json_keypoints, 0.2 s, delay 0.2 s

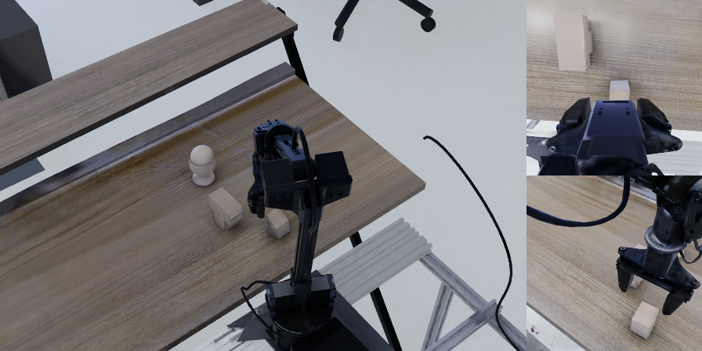R 191 -96 83, -2 1 -100, 6 -100 -1, 55. Camera -451 414 1032, 54 -41 -73, -61 -79 0
{"arm": {"points": [192.8, -97.3, 203.2, 188.3, -59.0, 83.5, 193.1, -133.9, 82.9]}}

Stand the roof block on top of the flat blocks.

{"arm": {"points": [184.7, -102.7, 193.6, 182.9, -64.5, 73.7, 186.8, -140.4, 73.6]}}
